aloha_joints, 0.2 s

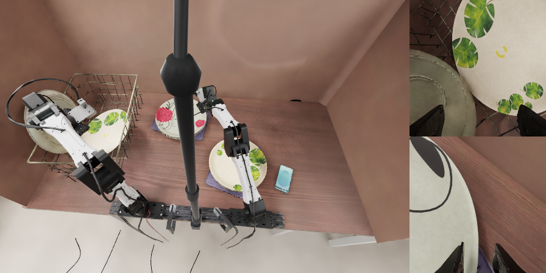R joints 24 152 135 -28 -1 -18, 622 23 78, 64 30 -70, 58 -79 20, 20. L joints 52 90 100 -72 20 87, 262 508 296, 53 16 -83, -49 -75 -45, 59. Camera -180 -30 964, 54 2 -84, 8 -100 2
[0.902, 1.566, 1.744, -1.255, 0.348, 1.522, 0.61, 0.410, 2.645, 2.363, -0.494, -0.026, -0.322, 0.21]

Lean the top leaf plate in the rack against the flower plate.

[0.937, 1.538, 1.664, -1.385, 0.546, 1.648, 0.56, 0.410, 2.645, 2.363, -0.494, -0.026, -0.322, 0.20]
